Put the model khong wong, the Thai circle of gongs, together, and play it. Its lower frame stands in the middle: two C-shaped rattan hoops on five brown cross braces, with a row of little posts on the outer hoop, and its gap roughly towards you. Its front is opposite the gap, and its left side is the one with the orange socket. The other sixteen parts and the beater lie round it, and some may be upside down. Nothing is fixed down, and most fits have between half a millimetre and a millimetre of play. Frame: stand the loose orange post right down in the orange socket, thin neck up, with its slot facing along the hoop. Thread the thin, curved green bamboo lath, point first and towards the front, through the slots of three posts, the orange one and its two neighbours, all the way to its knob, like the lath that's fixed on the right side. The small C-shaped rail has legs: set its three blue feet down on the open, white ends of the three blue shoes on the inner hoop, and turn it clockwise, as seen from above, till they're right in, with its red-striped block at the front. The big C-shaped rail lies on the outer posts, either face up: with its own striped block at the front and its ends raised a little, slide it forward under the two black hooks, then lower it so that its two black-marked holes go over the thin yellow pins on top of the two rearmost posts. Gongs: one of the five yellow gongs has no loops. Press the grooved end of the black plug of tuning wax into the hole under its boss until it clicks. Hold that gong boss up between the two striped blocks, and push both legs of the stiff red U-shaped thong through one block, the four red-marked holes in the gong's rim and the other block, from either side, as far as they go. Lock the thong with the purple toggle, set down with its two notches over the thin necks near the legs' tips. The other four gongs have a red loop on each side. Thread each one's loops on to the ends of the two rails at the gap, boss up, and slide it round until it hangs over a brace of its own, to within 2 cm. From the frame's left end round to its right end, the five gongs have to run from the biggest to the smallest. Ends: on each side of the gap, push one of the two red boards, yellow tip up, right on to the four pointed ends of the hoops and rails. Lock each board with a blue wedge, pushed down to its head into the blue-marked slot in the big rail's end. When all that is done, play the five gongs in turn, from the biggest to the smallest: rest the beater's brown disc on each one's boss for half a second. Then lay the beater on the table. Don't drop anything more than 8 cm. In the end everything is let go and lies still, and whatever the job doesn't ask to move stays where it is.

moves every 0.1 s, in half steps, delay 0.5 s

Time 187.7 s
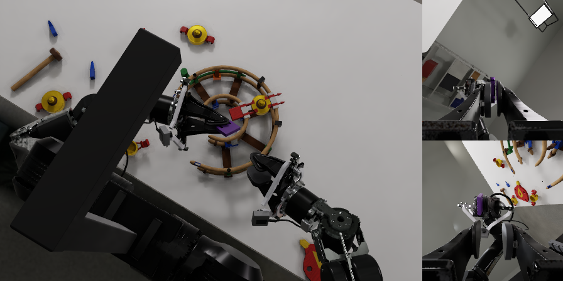C578 R518730291429540558495580440030e562698206 L508734306596485474506423564007e411742297

R499496503
R505496504
R503498501
hold
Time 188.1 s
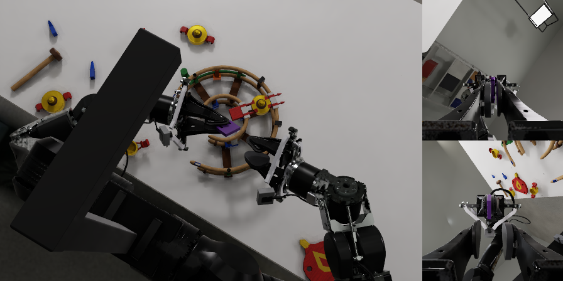C578 R515727296421536550494576436030e564705215 L508734306596485474506423564007e411742297

hold
hold
hold
R492500507
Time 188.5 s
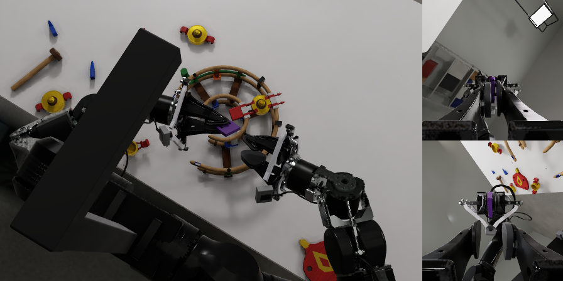C578 R514727296421536549495576436030e565704217 L508734306596485474506423564007e411742297

R485502511
R469508518503498501500
R455512522e504514535
R451512519e506508538
R459508517
R471504514
R477502509503498501500
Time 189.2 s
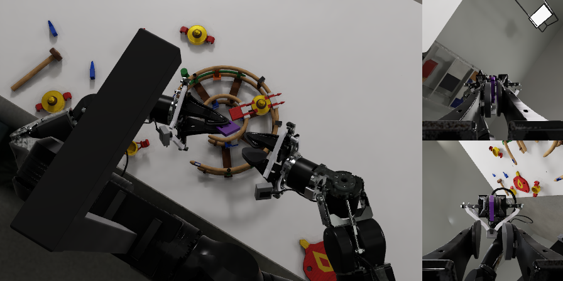C578 R514728299422537551494577436030e565705219 L508734306596485474506423564007e411742297

R486500504e507490512
R490500499e507486508
R495498499499496498471
R499498498502498499471
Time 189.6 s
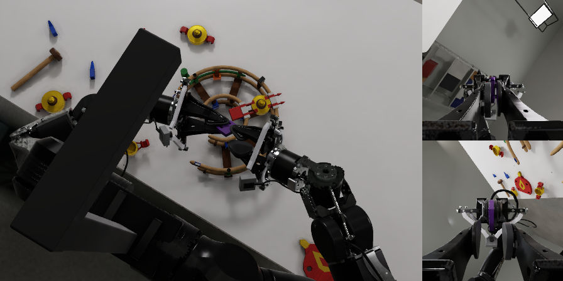C578 R507731302422536551494577436030e566707224 L508734306596485474506423564007e411742297

R497498499502500499485
R497500499500500500495
R497500499500500500495
R497500499500500500495
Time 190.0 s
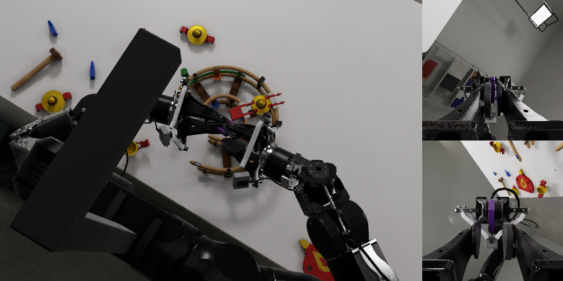C578 R506731303421536551494577437016e566707226 L508734306596485474506423564007e411742297

hold
hold
hold
hold
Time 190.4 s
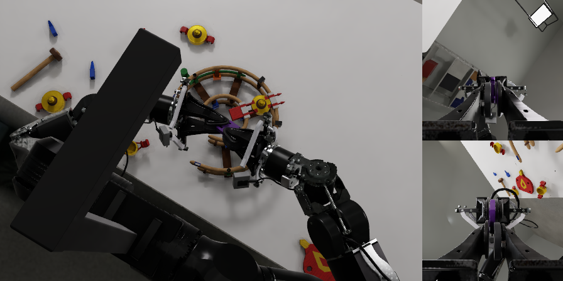C578 R506731303422536551495577437006e566707226 L508734306595485474505423564007e411742297

L500500500500502500523
L501500502500500500523
L501500502500500500516
hold
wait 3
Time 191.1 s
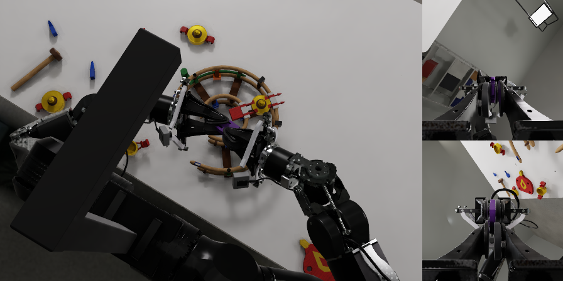C578 R506731303422536551495577437006e566707226 L508734306595485474505423564027e411742297

L489502504
L477506509498498501500
L455510515
Re507480505 L438514517
R506498506497504499495e510476508 L436516526493490508500
R515496514494510497495 L441516530485482514500
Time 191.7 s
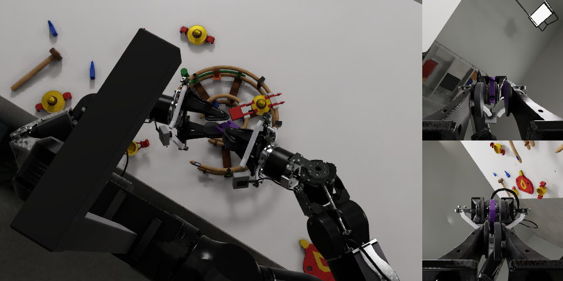C578 R506731303422536551495577437006e566707226 L508734305595484473505423564028e409741297

R522496526485522497495 L441512534473470521500
R525502532475530496495 L443510538462460527500
R532504544467538496495e512474540 L443512538459458529500
R535506552461546497495e513468557 L442514536459458529500
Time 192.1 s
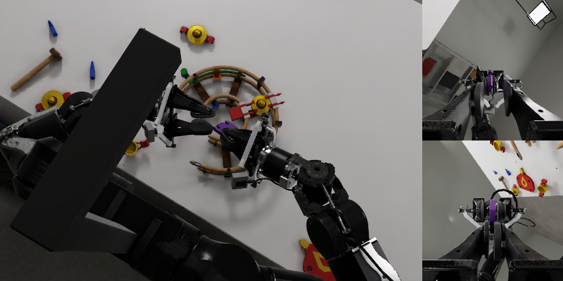C578 R505732302422537550494576435006e567705227 L498735309596484476504425566028e402737296

R541510555459548494495 L441514537461458528500
R543508558459548494495 L442512536460458526500
R540516557458548495495 L443512538458458527500
R539518558458550495495 L445512537461460528500
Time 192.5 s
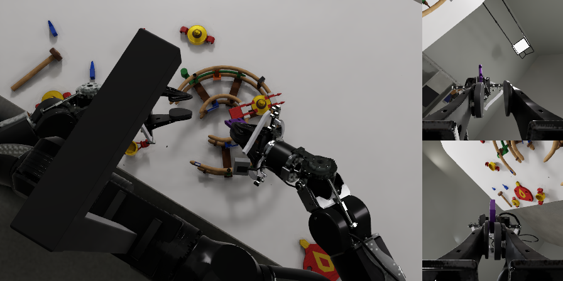C578 R511733308435548558479563425006e568703231 L488736319600497506493443582028e392730290

R538526557457550493495 L445512537461460528500
R538530557457548493495e470514592 L447514536461460528500
R535542556458546495495e459528589 L449512539462460527500
R528550556459548501495 L448510542464460526500
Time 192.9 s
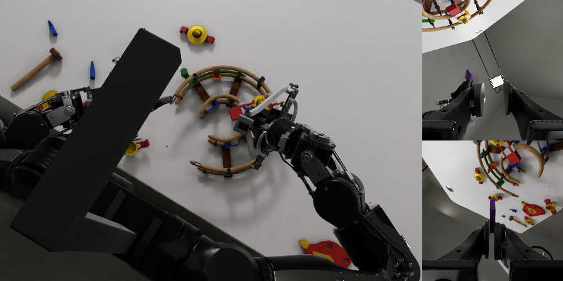C578 R520737317458569559452538421006e568699244 L477738328592521534473467591028e384721286

R525570543458546499495 L449512544466460525500
R526578540459542496495 L450514545466460525500
R519582533467532499495 L457516541471466522500
R515584526476526498495e440540551 L462516538476470519500
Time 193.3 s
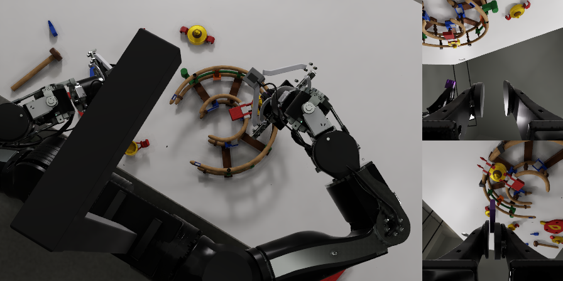C578 R530742328481586546426519435006e564699260 L465742336571550549449488585028e381715288

R508576514482518497495e448542535 L473520530480476514500
R498572504487514501495 L480522525487482510500
R497560502491508501495 L488520516492490507500
R503554501495504499495 L494516510497494502500
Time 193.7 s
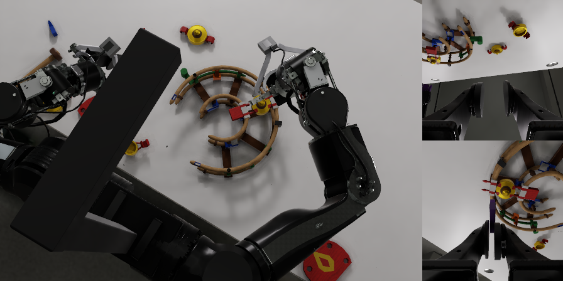C578 R536757336491596525410504456006e555704274 L455746344547573550428498570028e381711296

R502540499496502498495 L496508505e505516497
R501532497495502499495 L498504501
R501518497
R501508497e491510501
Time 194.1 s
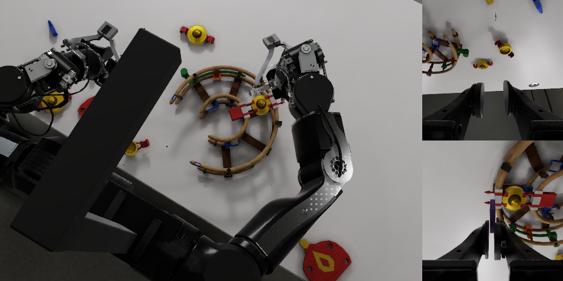C578 R537769338494598518407500464006e547709280 L451751348534582546420499560028e383711301

R502504499
hold
hold
R503502498
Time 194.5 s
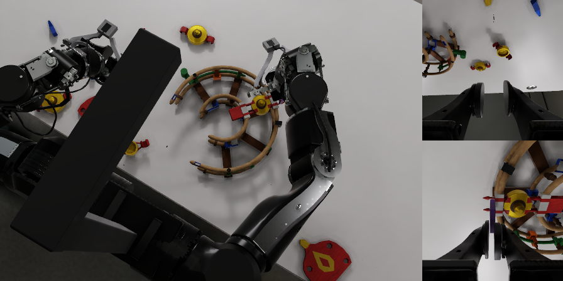C578 R537775338493598516406499465006e544711282 L451752349534582547419500559028e384713301

hold
R502502499501502497495
R500504500
R500510500
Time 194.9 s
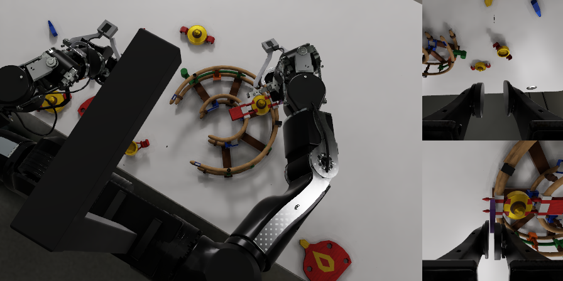C578 R537775338493598516406500465006e543712282 L451752348534582546419500559028e384713301

R502512499
R502512496
R505510493
R501510497
R498510504
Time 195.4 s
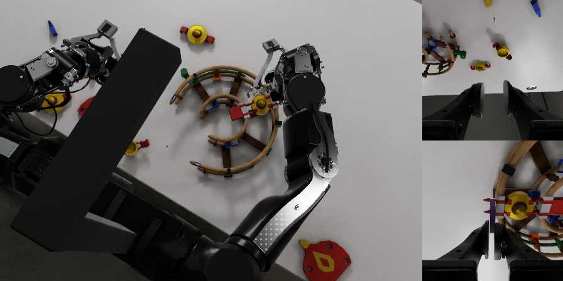C578 R538776339495598517406501466007e543712282 L450752349534582546419500559028e384713301

R500510500
R496508498
R499510498
R502510499
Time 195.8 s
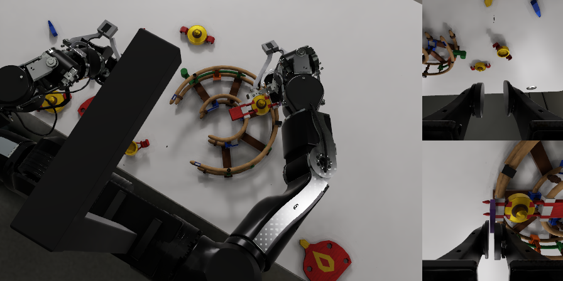C578 R538778338495598517406501466007e542713282 L450752349534582546419500559028e384713301

R500510500
R500510500
R500508500
hold
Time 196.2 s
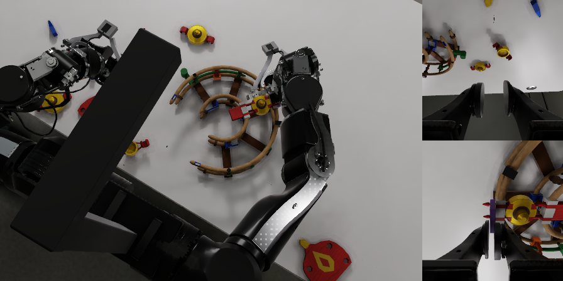C578 R538779338495598516406501466007e541714282 L450752349534582546419500559028e384713301

hold
hold
hold
R499500498500500500516 L502502508495498503535
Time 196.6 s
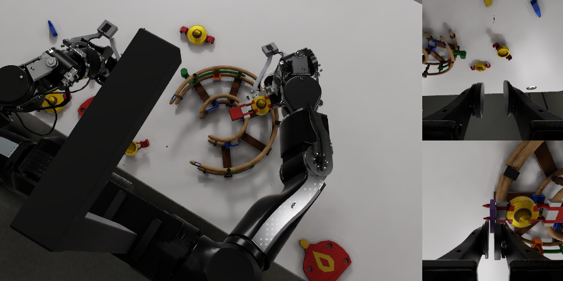C578 R538781338495599516406501466007e541714282 L450752349534582546419500559028e384713301

R499500498500500500516 L504504514490496506535
R504488500500502500511 L511504538483492510521
R505474501 L516506555476488514500
R506450499 L528514576468484516500
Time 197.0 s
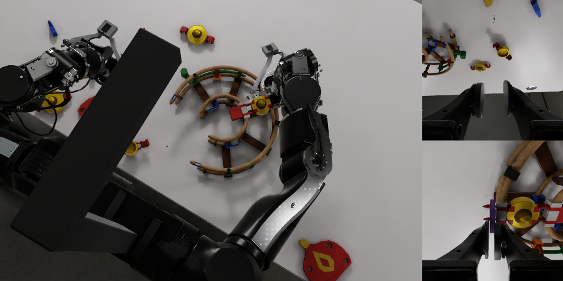C578 R538781338495599516406501466007e541714283 L450752349534582546419500559028e385713302

R510434497 L535526588462484518500
R506416499507504505517 L540550585465484516500e611512588
R502408496510506508517 L540568576467486515500e612502576
R492408482519512521509 L527580554475490512500
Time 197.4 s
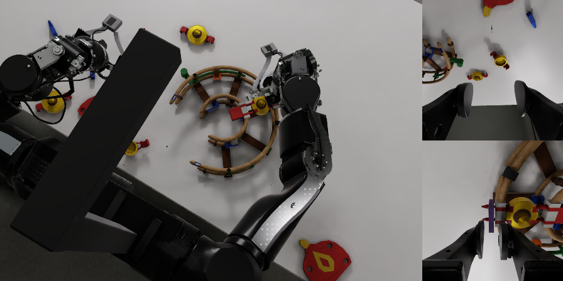C578 R537780337495599515406500466021e542713282 L449756352522592534416500554063e392716309

R483410471525518532500 L527584538485492506500
R479426457530524540500 L520580518490496503500
R475446445531526545500 L513570506492498502500
R472460440532528546500 L509544504
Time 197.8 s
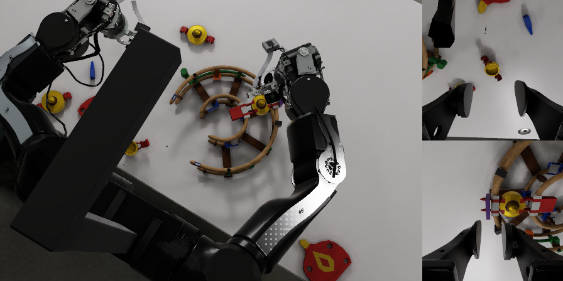C578 R536767336492598517405498468036e548711277 L452768367504600509410500544063e410721323

R471468438532528546500 L506528503e518496508
R467478436530528547500 L505512504e507490508
R463484433529528550500e468570370
R462490432529526550500e445574370 L500496504
